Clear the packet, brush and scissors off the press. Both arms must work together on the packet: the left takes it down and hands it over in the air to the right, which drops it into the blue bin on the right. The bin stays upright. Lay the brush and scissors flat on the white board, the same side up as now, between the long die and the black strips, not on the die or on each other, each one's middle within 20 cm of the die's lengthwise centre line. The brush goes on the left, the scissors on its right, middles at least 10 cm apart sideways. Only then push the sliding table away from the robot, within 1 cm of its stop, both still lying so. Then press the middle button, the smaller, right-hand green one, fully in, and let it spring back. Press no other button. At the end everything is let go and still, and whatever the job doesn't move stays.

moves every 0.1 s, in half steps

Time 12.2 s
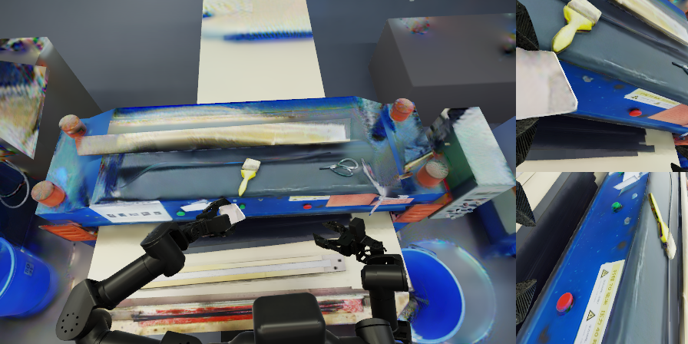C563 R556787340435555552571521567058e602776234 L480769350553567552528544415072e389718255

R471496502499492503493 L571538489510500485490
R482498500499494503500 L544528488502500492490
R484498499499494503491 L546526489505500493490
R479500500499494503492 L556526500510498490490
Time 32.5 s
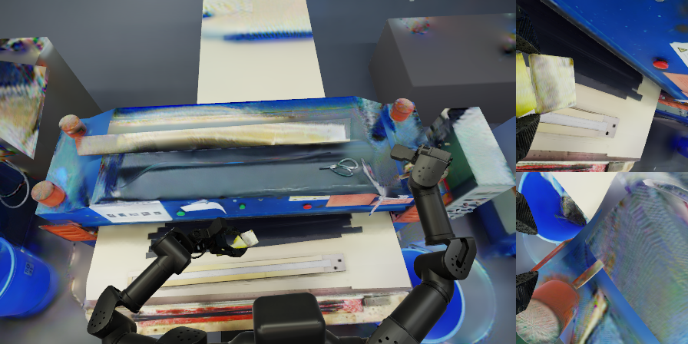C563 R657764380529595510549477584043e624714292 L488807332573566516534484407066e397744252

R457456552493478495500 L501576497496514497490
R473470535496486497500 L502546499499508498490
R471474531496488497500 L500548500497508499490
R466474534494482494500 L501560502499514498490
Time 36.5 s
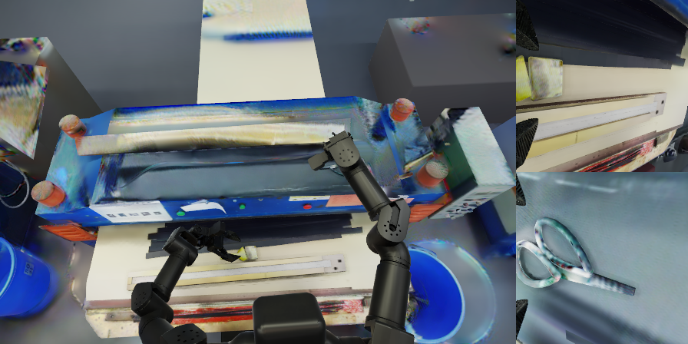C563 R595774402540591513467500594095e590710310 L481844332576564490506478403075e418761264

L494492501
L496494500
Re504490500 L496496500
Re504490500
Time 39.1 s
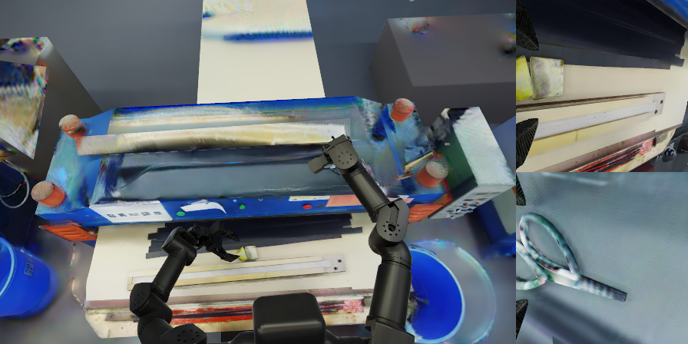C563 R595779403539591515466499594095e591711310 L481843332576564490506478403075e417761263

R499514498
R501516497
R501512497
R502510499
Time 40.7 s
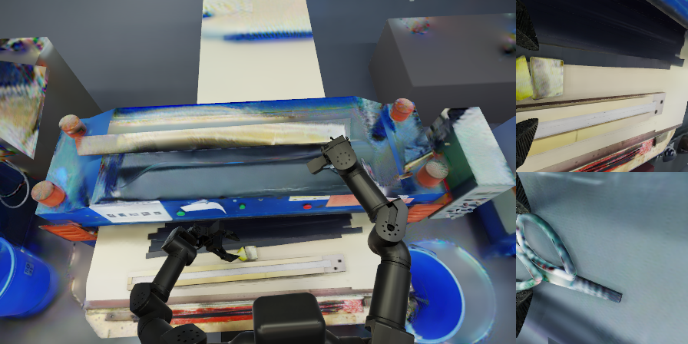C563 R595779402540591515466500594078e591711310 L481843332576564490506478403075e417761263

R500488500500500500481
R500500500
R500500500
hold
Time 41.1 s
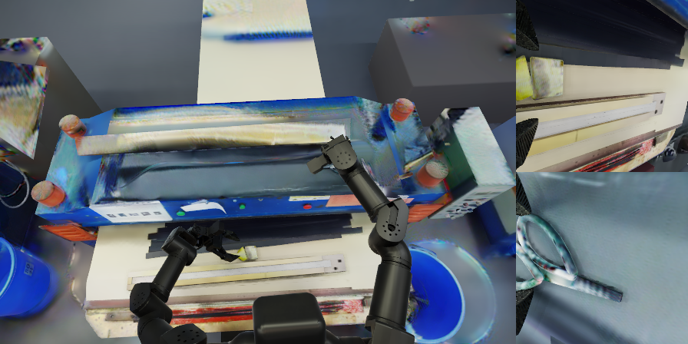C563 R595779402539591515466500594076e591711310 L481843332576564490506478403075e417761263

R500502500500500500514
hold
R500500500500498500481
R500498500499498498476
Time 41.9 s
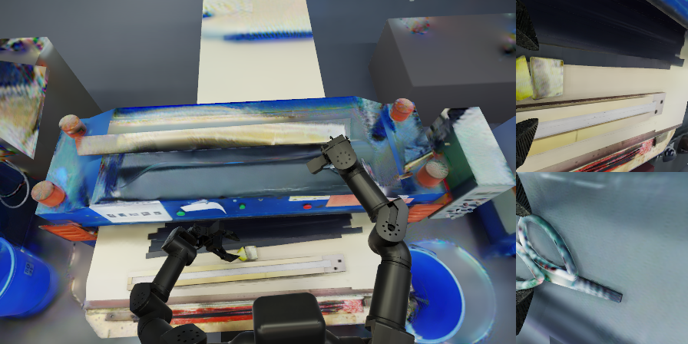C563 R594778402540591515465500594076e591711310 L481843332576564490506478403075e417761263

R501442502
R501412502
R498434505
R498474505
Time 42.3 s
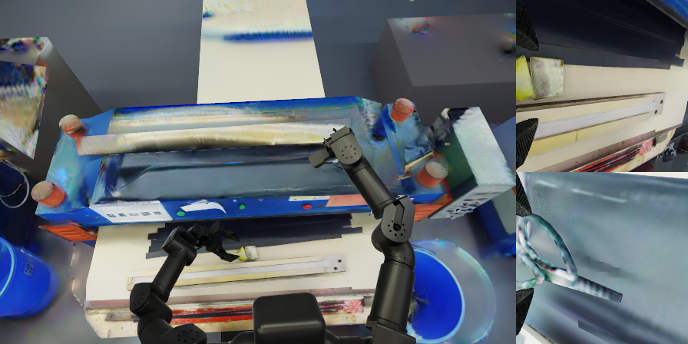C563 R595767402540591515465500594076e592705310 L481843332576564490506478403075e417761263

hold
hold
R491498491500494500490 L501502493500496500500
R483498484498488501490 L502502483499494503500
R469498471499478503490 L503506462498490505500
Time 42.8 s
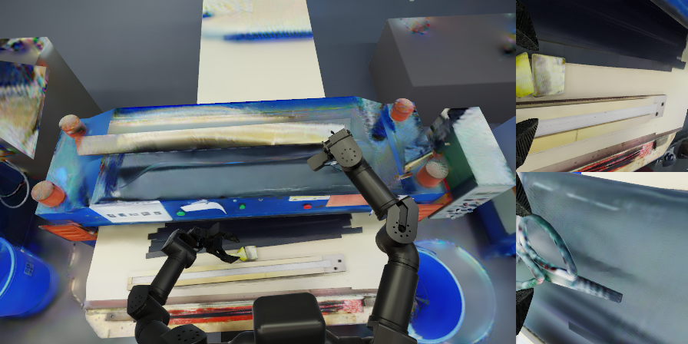C563 R592767401539591516461501592076e595705309 L480844331576564492509478403075e415761261

R456496460500468504490 L505506450498486505500
R450496452500464504490 L503510437497484506500
R451494454500464504490 L504510435495484507500
R468494469501476502490e534482482 L503506455496492505500
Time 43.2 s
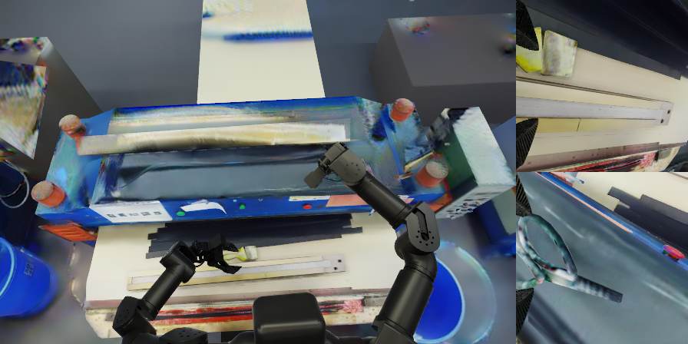C563 R581767391530592524439500579076e609704303 L481845320573568500522477405075e406758249

R468496469501478502490e529482482 L504504457497492504500
R457494462501470502490 L502504453499484507500
R466496470499476503490 L503506455498490505500
R468496469500476504490 L504506452497492504500
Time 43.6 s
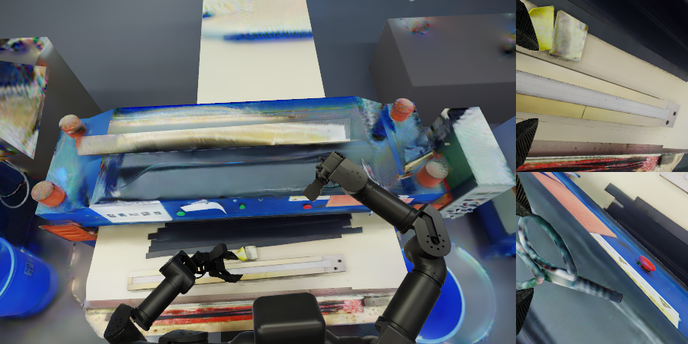C563 R574767384524593529426499567076e614703300 L482846312570571506531478407075e402755242

R454494461500470504490 L502506452497486506500
R463494470501478502490 L502506456496490505500e492494464
R463494470502476504490 L506506456497490504500e493496461
R454496461500468504490 L503508451498484505500
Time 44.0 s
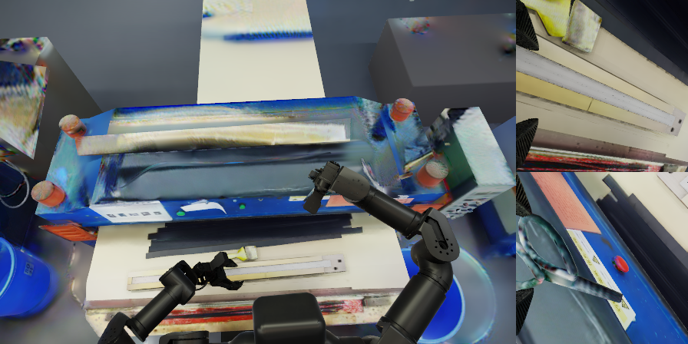C563 R566767378518593532416497554076e617702298 L482847306567573511539478411075e400754236

R466496470499476503490 L503506455497490504500
R463494470501478502490 L501506454497490506500
R452494460500470504490 L502506452498486508500
R463496470500476504490 L506506456497492504500
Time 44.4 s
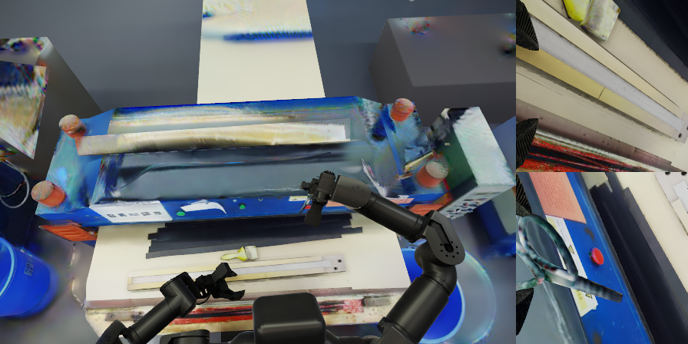C563 R557767370508594534406496534076e620702296 L482848295562577516549479415075e397750230

R466496470502476504490 L503506455497490504500
R454496461502468504490 L502506452498484505500
R464494471501476502490 L505506454496490505500
R464494471501478502490 L502508453496490505500
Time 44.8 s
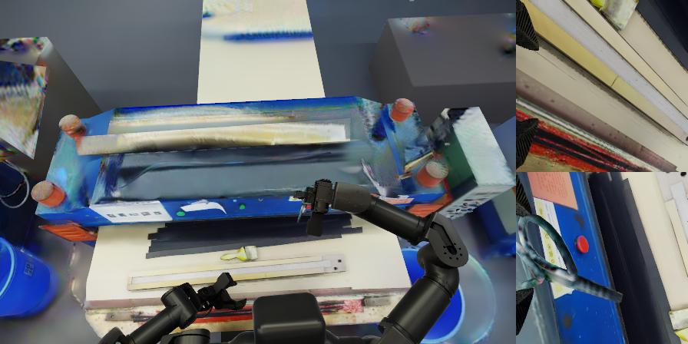C563 R549767363500594535402494516076e621702295 L482850287558579521557479420075e396748225

R452494460500470504490 L501506454499486507500
R463496470500476504490 L503506455497490504500
R465498473501476502490 L506504452496490505500e504496469
R454504461499466503490 L501506447498484508500e504496461
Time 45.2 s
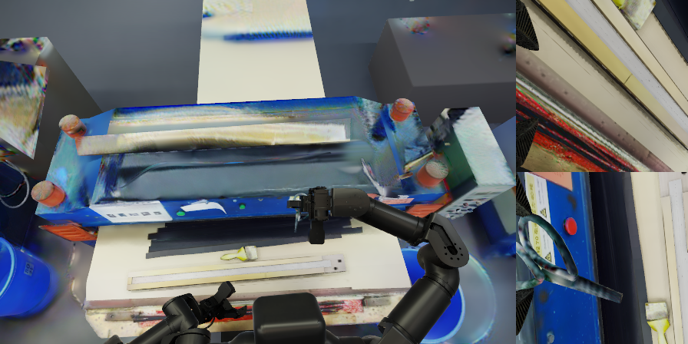C563 R541768355491594533400491496076e621702295 L482851279551582526565482426075e396746220

R450520461500460504490 L506506434496482505500
R461532469500462504490 L503508433496482505500
R473554474499464503490 L493508440495482507500
R479566482499464503490e494538506 L490504442495482507500
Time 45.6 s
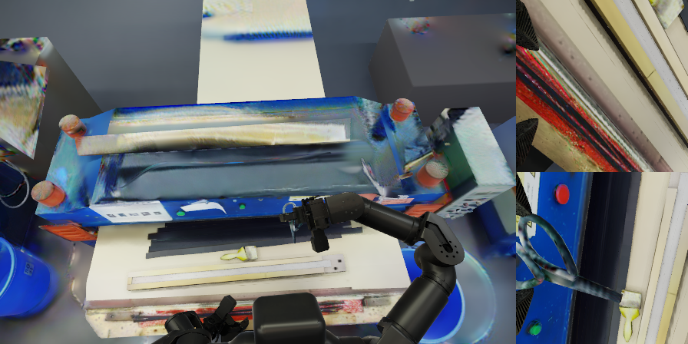C563 R533775350479593529406489468076e619704296 L481852268543585531576484437075e396744213

R492548489496478502490e497532504 L493502465497490504500
R490548490497480504490 L488502465497490504492
R484558491500470504490 L478502467498486505492
R491548487498478501490 L485502467496490505494
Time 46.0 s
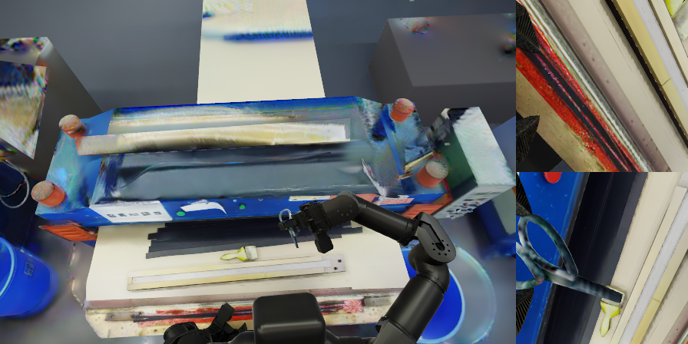C563 R531786347472593524414487451076e618710297 L478852261538587533581486444069e395740210

R490548490498478501490 L478502471497490506486
R485560488497468504490 L469500471499486507488
R490548490497478504490 L476502472497490504491
R490546490499480503490 L472500472496488505485
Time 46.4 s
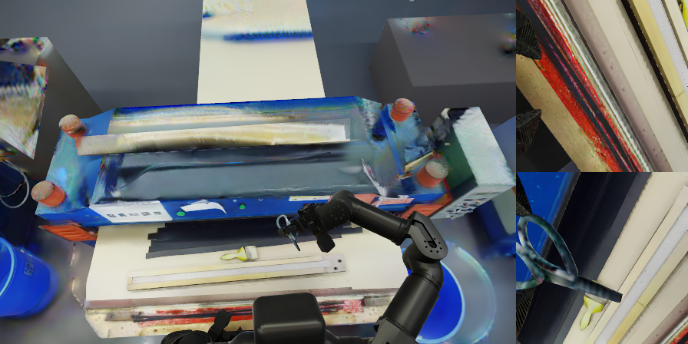C563 R528796346466592518424484437076e616714299 L473852256532588535586488451056e394737208

R485558488499470503490 L457500478498484508487e493474488
R488548486498478501490 L468500478498490505490e496480488
R488548486498478501490e487530505 L467500477497490504484
R486560487499468503490 L454498477497486506487
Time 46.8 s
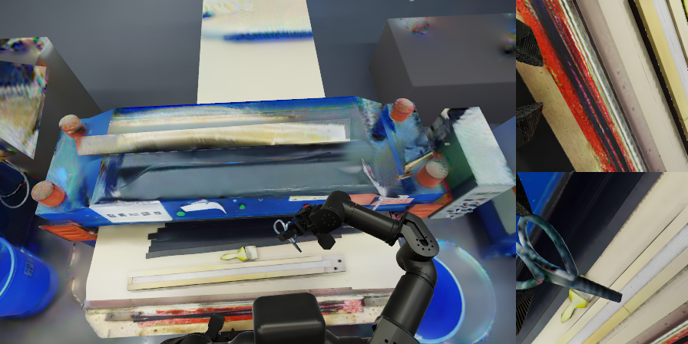C563 R526806344462592511438484423076e613718300 L466852253525590537591491460040e393732208

R488548486497478504490 L463502477497490506491
R487550484497478504490 L465502478498490505485
R485562488499470503490 L454500477498486508487
R492550484498478501490 L464502478497490506491
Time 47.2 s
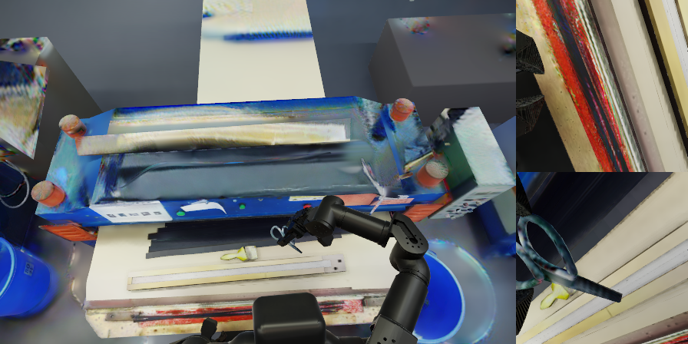C563 R523817341459591502454481413076e609722301 L458852249518591537594495468024e391728209

R490548485498476501490 L470506482497490504485
R487560489499468503490 L463510481498488505487
R490550485498478501490 L470508482498492505491
R490550485498478501490 L475512484497494504487
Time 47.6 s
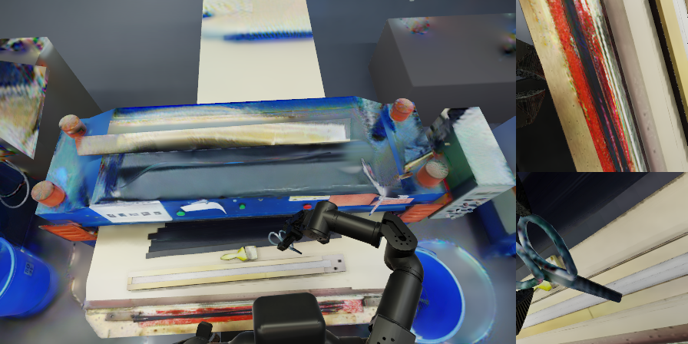C563 R521826339458590495468480407076e606725302 L453853246513592537596497474011e390726209

R485560488499468503490 L473516487498492505489
R493552486498478501490 L476514490499492503494e507502478
R493552486498478501490 L484518491499494503500
R487560489499468503490 L479526491500494504500
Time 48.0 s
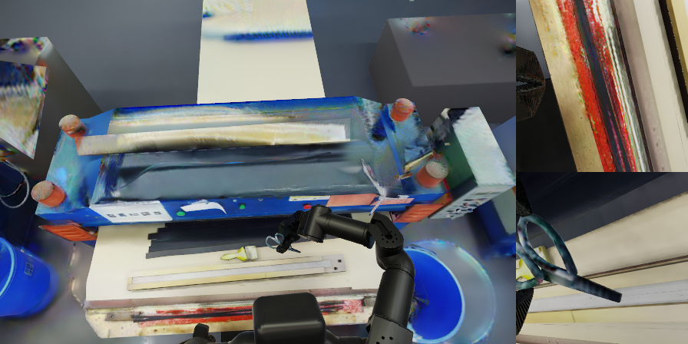C563 R518837338457589486490480403076e599729304 L448856244509592537598499479000e392727205

R493550486498478501490 L486520494
R493552488498484501490 L492522498
R494556492499482503490 L494528501500498500500
R495554487498486501490 L492528498
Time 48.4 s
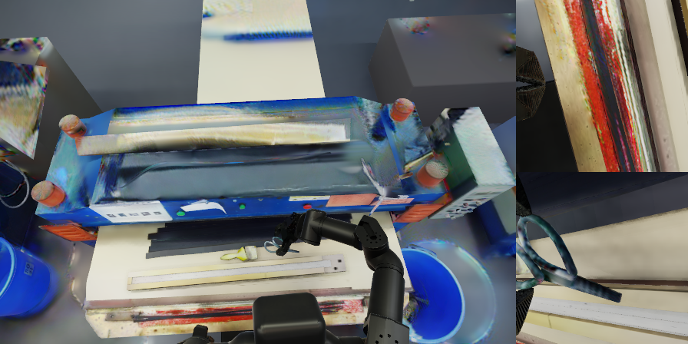C563 R517846336458588480503479402076e593734304 L447860243508593537598499480000e394730202

R497544490499492498490 L496524500
R497536495 L497522499
R497530495500496500490 L500520500
R499526494 L498516501
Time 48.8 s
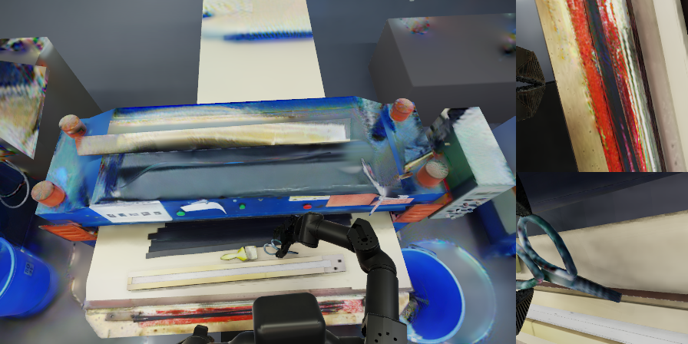C563 R516854335459589478507479402076e588739303 L446865243508593537598499481000e396733199

R500522496 L500512500
R500518496 L500510500
R499514498500498500490 L500510500
R499512498 L500510500
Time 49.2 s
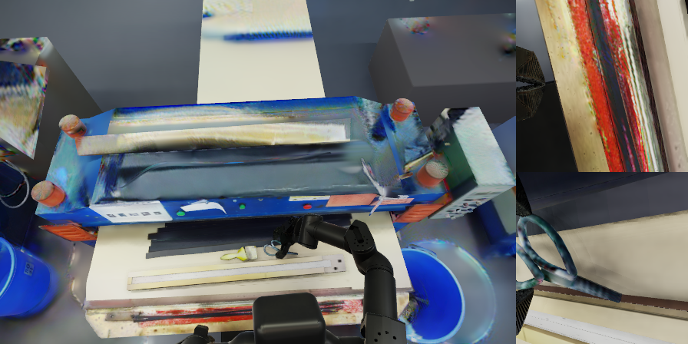C563 R516857335459589478508480402076e586741303 L446867243508593537598499481000e397734198

R501512497 L500506500
R501512497
R501512497
R499506498
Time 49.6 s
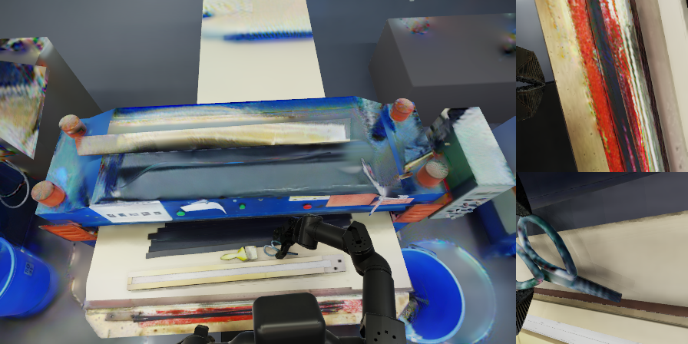C563 R516859335459589478508480402076e585743302 L446867243508593537598499481000e398735198

R501502497
R501502497
hold
R499500498500498500514
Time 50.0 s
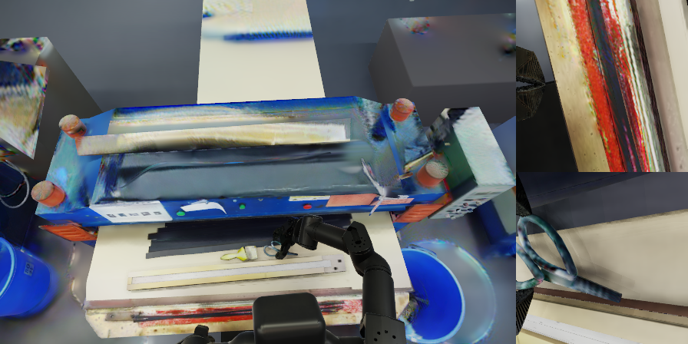C563 R516859335459589478508479403077e585743302 L446867243508593537598499481000e398735198

R500500500500498500513
R500500500500500500510
R501500502500500500505
R504474503
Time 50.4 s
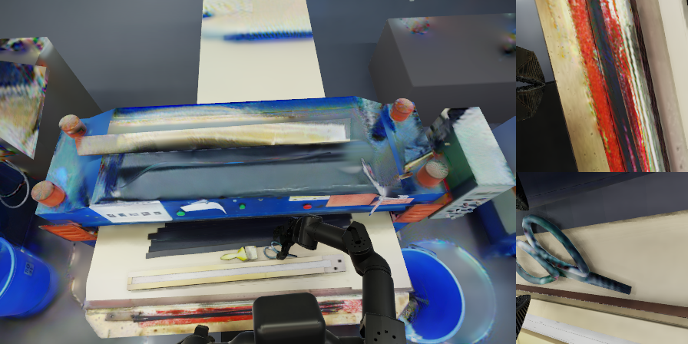C563 R516858334459588477509479403088e585742302 L446867243508593537598499481000e398735198

R506454503
R505460509
R507468512
R507470510
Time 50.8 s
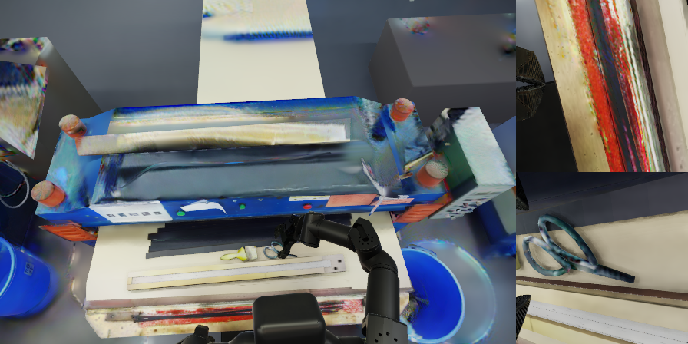C563 R518852335459589477509479403088e589738304 L446867243508593537598499481000e398735198

R507470510
R506474508
R506478506
R503482505
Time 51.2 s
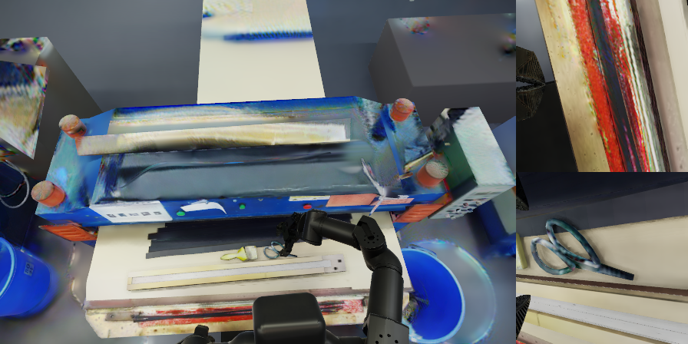C563 R519848336460589477509479403088e592735304 L446867243508593537598499481000e398735198

R502484504
R502486504
R503486505
R503486505
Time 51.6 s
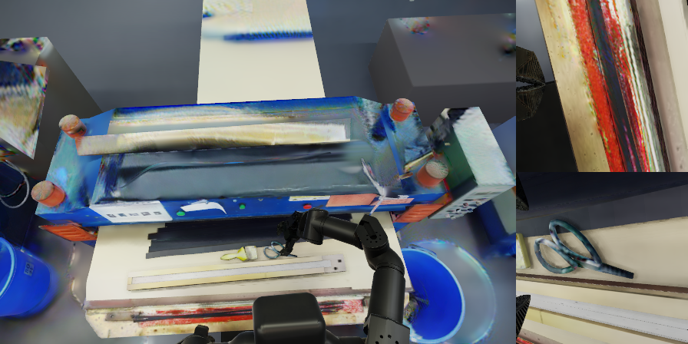C563 R520845336459589477509479403088e593733304 L446867243508593537598499481000e398735198

R500488504
R499492503
R498494501
R498496501
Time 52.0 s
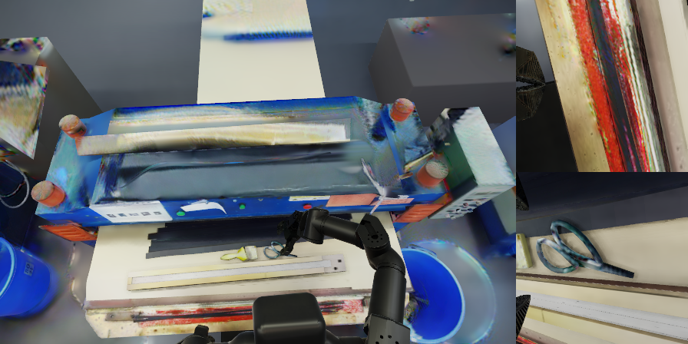C563 R520845337459589477509479403088e594733304 L446867243508593537598499481000e398735198

R499496503
R499496503
hold
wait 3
R504494500500502500500 L499500507
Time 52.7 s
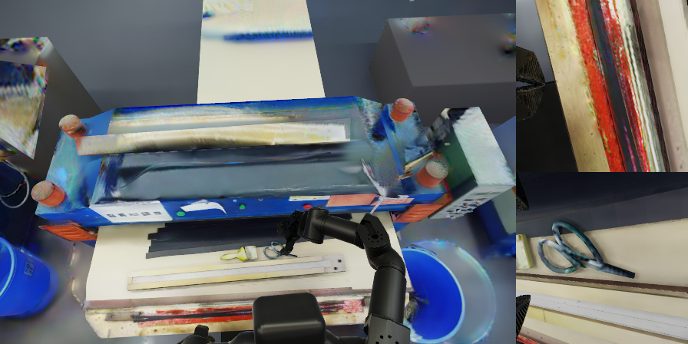C563 R520844337459588477509479403088e595732304 L446868243508593537598500481000e398735198

R509488500500504500500 L498500513
R518474500500510500500 L499498523
R527462499500514500500 L499496532
R534456500500514500500 L499492537
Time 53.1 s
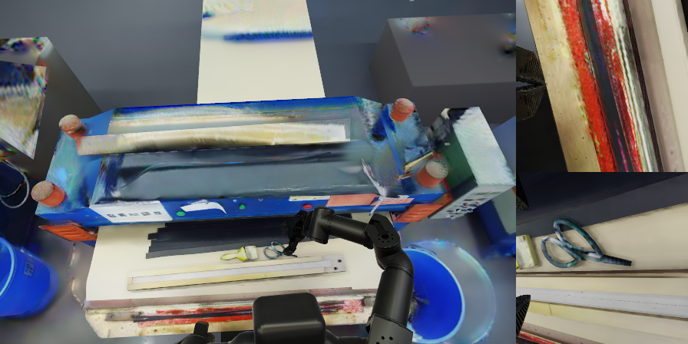C563 R523840336458588479503478402088e600729304 L446868246508593536598499481000e398736199

R538456498502514499500 L497490538
R540460495502516499500 L498488548
R541464492501516502500 L497486558507498501500
R544470490501516502500 L496484570509498500500
